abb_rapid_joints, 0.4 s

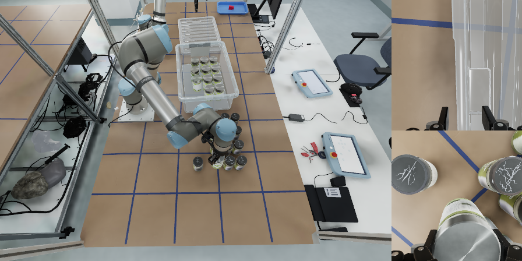R joints 39 -60 80 -110 -90 -186, 533 -817 151, 0 0 -100, 71 71 0, 66. L joints -33 -113 -100 -58 90 51, 432 801 97, 0 -1 -100, 9 -100 1, 44. Camera 427 -1133 997, -1 50 -87, 100 -1 -2
T_ROB_R: MoveAbsJ [39.1,-60.1,79.7,-109.7,-89.6,-185.5], vmax, fine, tool0;
T_ROB_R: g_MoveTo 66.5;
T_ROB_L: MoveAbsJ [-32.8,-113.0,-99.7,-57.5,89.6,51.3], vmax, fine, tool0;
T_ROB_L: g_MoveTo 43.5;

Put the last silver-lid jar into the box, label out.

T_ROB_R: MoveAbsJ [39.1,-61.1,78.4,-107.5,-89.6,-185.2], vmax, fine, tool0;
T_ROB_R: g_MoveTo 25.9;
T_ROB_L: g_MoveTo 44.3;
